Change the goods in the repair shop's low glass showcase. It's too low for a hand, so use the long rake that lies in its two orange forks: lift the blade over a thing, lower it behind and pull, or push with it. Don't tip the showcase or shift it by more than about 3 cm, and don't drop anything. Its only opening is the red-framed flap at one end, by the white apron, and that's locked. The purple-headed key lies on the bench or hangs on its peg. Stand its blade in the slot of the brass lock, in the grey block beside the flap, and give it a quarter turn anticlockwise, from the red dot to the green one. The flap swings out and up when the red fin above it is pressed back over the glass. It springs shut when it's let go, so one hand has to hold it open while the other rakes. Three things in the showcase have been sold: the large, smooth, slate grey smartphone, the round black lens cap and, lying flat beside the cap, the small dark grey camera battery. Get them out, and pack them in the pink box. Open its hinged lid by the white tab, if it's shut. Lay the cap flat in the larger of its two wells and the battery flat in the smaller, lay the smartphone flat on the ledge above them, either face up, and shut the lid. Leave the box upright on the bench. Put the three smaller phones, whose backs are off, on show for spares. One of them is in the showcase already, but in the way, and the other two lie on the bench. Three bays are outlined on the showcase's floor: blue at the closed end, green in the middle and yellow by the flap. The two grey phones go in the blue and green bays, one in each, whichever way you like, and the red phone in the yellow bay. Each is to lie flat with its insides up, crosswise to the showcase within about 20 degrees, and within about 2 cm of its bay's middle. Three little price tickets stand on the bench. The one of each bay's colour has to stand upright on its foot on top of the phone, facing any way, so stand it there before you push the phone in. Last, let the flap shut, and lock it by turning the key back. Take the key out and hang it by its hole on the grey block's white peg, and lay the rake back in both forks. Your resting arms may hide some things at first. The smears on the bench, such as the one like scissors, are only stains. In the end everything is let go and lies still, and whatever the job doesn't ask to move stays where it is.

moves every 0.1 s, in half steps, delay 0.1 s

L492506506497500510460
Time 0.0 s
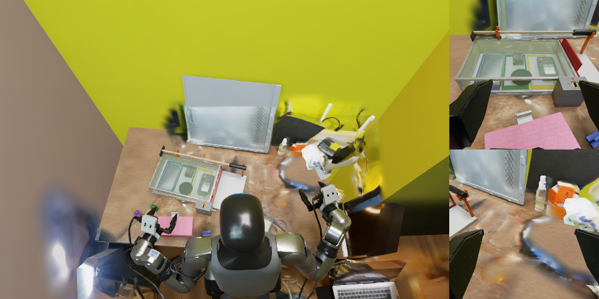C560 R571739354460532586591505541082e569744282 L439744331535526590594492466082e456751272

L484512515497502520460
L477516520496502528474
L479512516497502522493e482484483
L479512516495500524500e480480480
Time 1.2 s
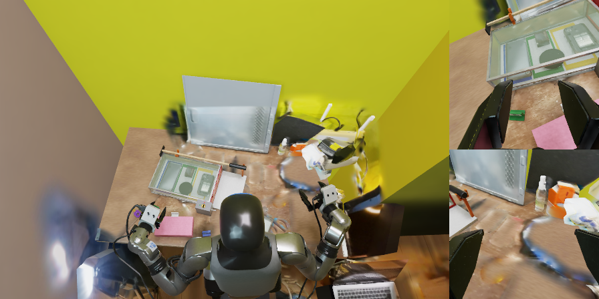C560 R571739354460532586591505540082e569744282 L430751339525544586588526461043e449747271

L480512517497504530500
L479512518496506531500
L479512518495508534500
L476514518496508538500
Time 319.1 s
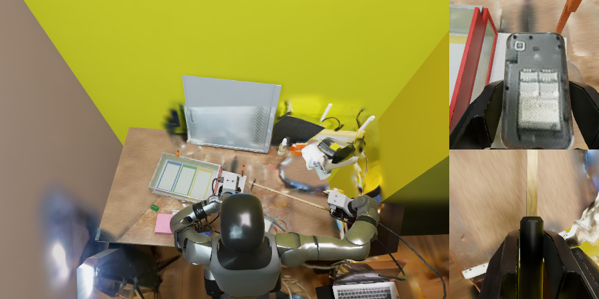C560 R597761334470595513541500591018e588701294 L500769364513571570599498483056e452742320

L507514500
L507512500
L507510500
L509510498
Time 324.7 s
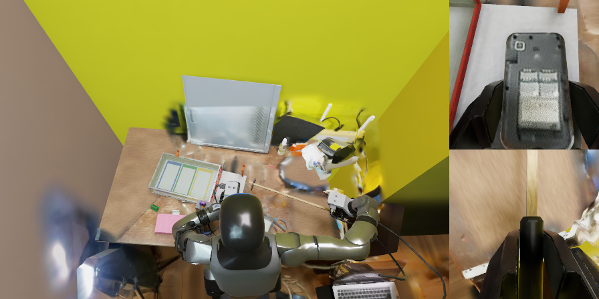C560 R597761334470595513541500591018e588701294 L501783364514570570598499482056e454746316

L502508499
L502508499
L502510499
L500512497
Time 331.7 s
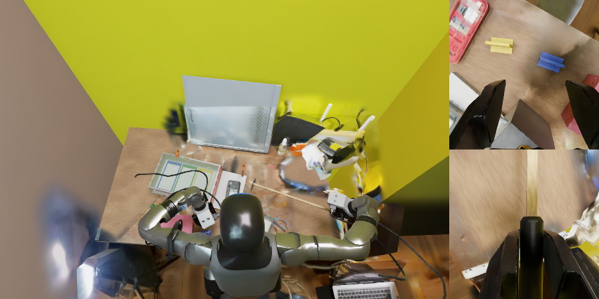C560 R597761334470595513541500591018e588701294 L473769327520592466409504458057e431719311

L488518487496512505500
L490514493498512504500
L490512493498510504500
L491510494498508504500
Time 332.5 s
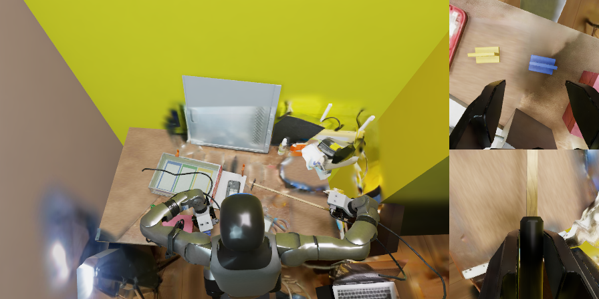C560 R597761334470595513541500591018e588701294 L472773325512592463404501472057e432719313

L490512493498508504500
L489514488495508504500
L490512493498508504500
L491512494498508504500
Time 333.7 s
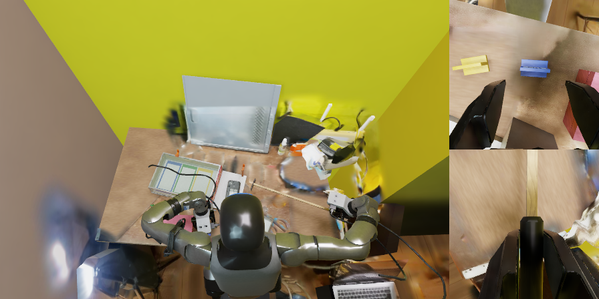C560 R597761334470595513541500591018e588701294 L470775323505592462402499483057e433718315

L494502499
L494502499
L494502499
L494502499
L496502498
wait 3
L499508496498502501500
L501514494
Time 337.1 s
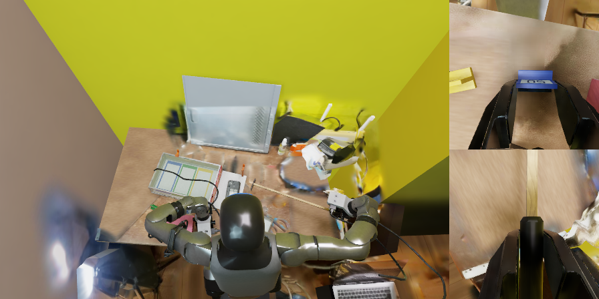C560 R597761334470595513541500591018e588701294 L470784321503592461401498488033e435723316

L502500499
L502500499
L500500497
L500502497
L503480500
L504460502497498500490
L522442516495482494490
L537440530493466490490
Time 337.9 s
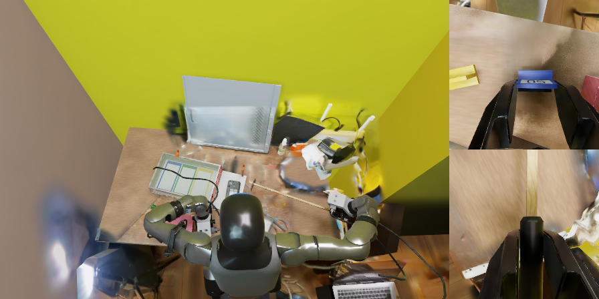C560 R597761334470595513541500591018e588701294 L470780321503592462401497487033e434721316

L546444541493456488490
L547446542492454489490
L546452548492454489490
L547454549492454489490
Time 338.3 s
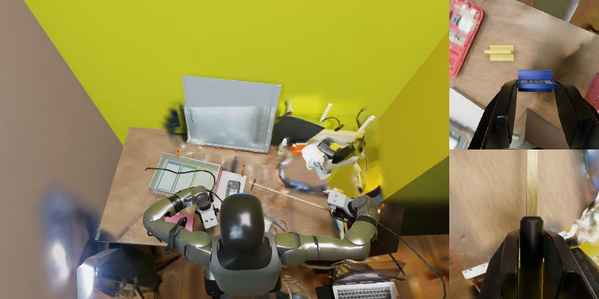C560 R597761334470595513541500591018e588701294 L477771328517590461407502464033e435718318

L537468542494460492490
L529478536495466494490
L526484531498472494490
L524484532499476496490
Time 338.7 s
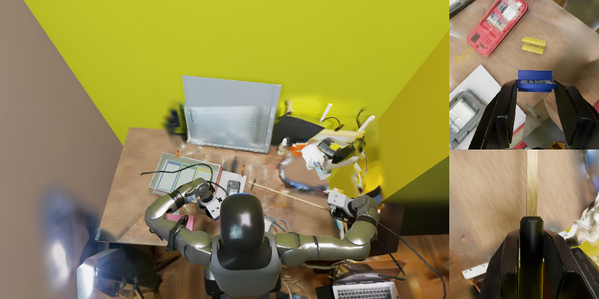C560 R597761334470595513541500591018e588701294 L482767333528588462416503445033e436717320

L522488533500476497490
L524492535500474497490
L522494536499474498490
L521494534499476498490
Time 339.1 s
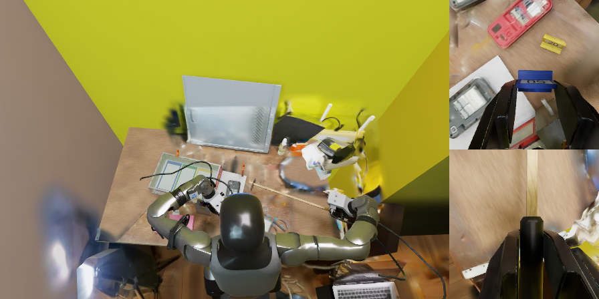C560 R597761334470595513541500591018e588701294 L486766338535587466426503433033e438718322

L519494536499474498490
L519492536499474498490
L520492537502474499490
L518492534502476499490
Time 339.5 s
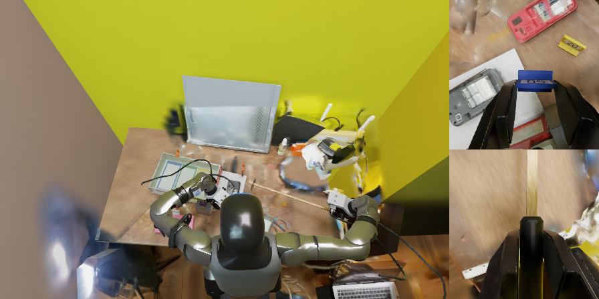C560 R597761334470595513541500591018e588701294 L489766343540587470437502423033e440718324

L516492535501474502490
L518492537501474502490
L517492540501472502490
L516492535501476502490
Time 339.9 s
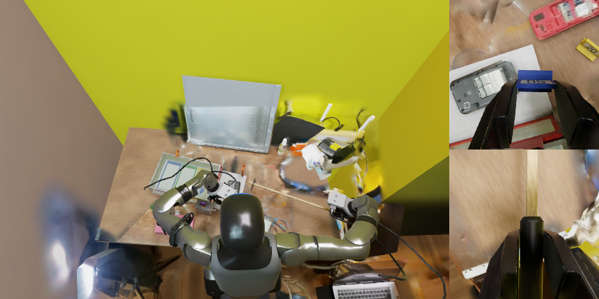C560 R597761334470595513541500591018e588701294 L492766347542587475448500414033e442719326

L516492535501476502490
L516492538502476503490
L514492539501472504490
L511490534502476503490
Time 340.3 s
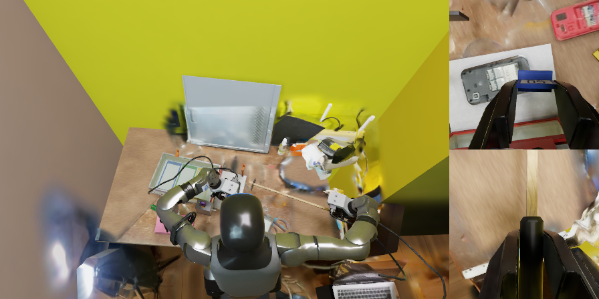C560 R597761334470595513541500591018e588701294 L494766352543588481461499408033e445719329

L512490533502478503490
L512490533502478503490
L512492536502478503490
L510492533502478503490
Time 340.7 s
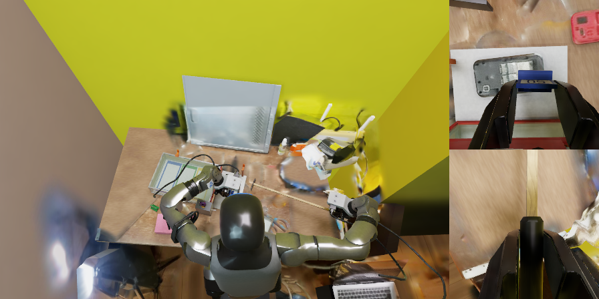C560 R597761334470595513541500591018e588701294 L496766356542590486473497404033e448719331

L510490527502484503490
L507496522502488503490
L506500518504492502490
L505504516503492500490
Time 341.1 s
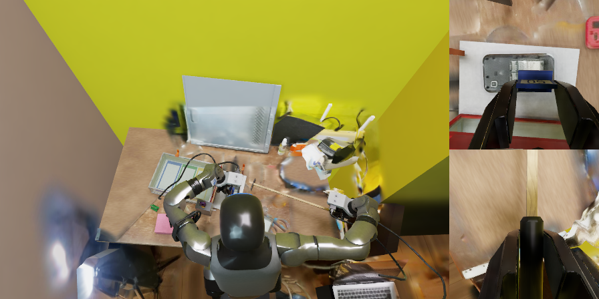C560 R597761334470595513541500591018e588701294 L497767359540591489482496402033e450719333

L504506515503494500490
L504506512503494500490
L504504512
L504504512504496502490
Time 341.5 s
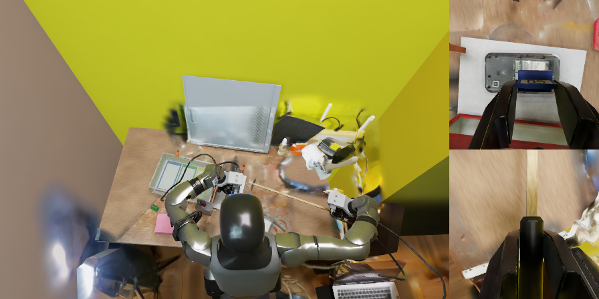C560 R597761334470595513541500591018e588701294 L498769360540591490486496401033e451720333

L504504512504496502490
L504504512
L502504513503496500490
L504502512503496500490
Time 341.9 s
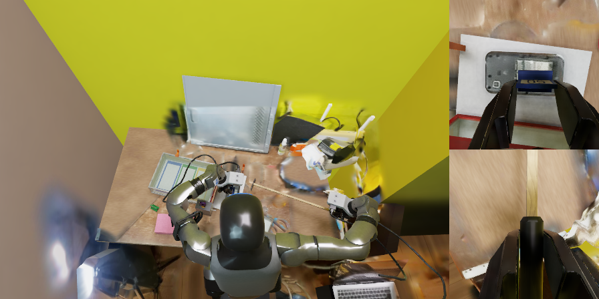C560 R597761334470595513541500591018e588701294 L498771361539592491488496401033e452721333

L504502512503496500490
L504502512504496502490
L504502512504496502490
L504502512504496502490
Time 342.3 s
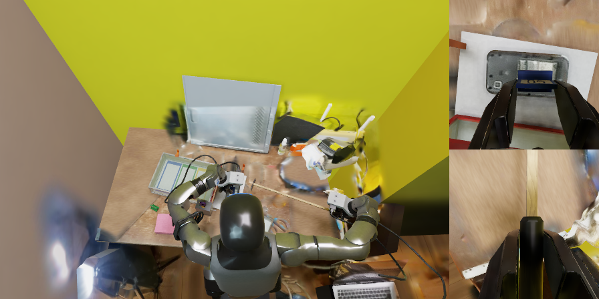C560 R597761334470595513541500591018e588701294 L498772362539592492490496401033e453722334

L504504512
L503500510
L502498509
L503494508
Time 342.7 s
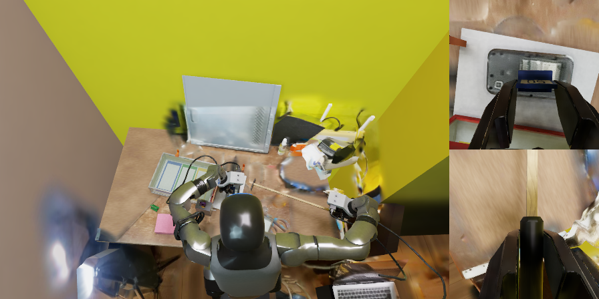C560 R597761334470595513541500591018e588701294 L498773363538592493492495400033e454722334

L503494508
L503494508
L503494508
L503494508
L503494508
L505492506
L505492506
L505494506
L505492506
L505492506
L505492506
L505492506
L505492506
L505492506
L502494506
L502494506
L504492505
L502494506
L502494506
L502494506
L502494506
L502494506
L502494506
L502496506
L502500506502498499490
L504504505
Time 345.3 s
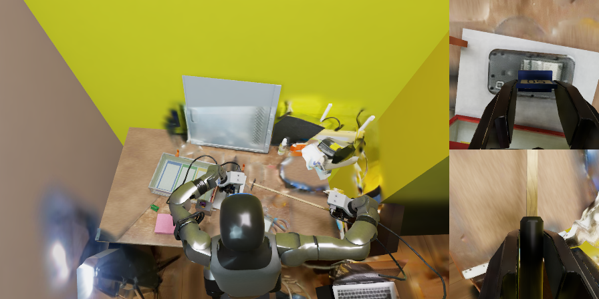C560 R597761334470595513541500591018e588701294 L498773363538592494492496400033e454722334

L504506505
L502508503
L501508502
L501510502
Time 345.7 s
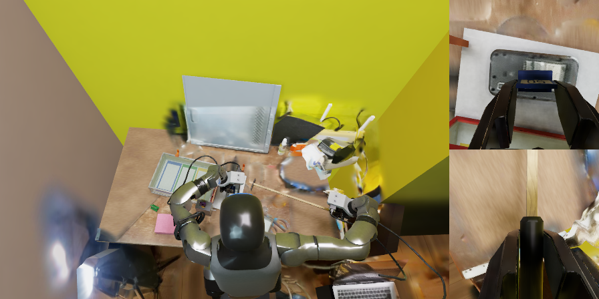C560 R597761334470595513541500591018e588701294 L499774364538592494493496400033e455723334

L501508502
L501510502
L500510500
L502512499
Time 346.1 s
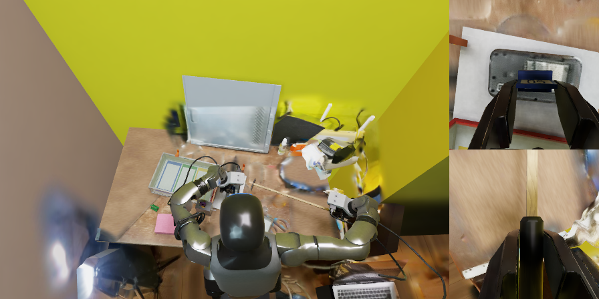C560 R597761334470595513541500591018e588701294 L499776364539592494493497400033e455724334

L502510499
L500508500
L500508500
L500508500
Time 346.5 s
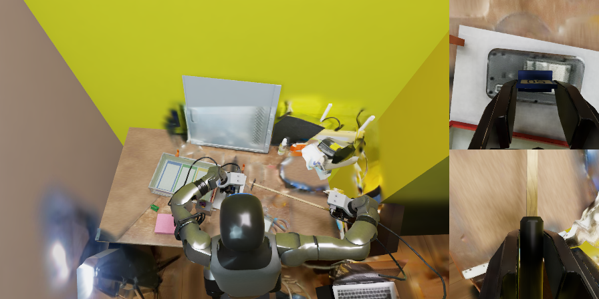C560 R597761334470595513541500591018e588701294 L499777364539592494493497400033e455725334

L500508500
L500508500
L502508499
L502508499
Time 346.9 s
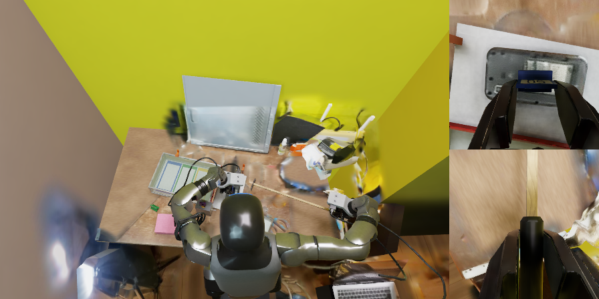C560 R597761334470595513541500591018e588701294 L499779364539592494493497400033e455725333

L502508499
L502510499
L500500500
hold
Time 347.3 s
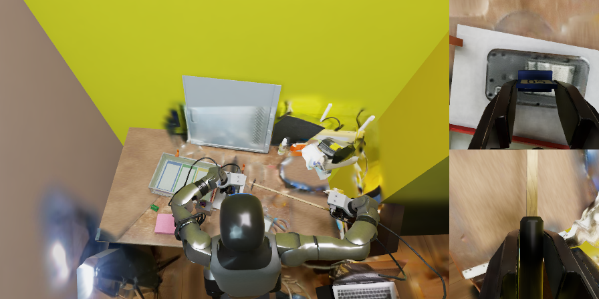C560 R597761334470595513541500591018e588701294 L499779364539592495493497400033e456725333

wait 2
L500500500500500500522
L500500500500500500522
L500500500500500500518
hold
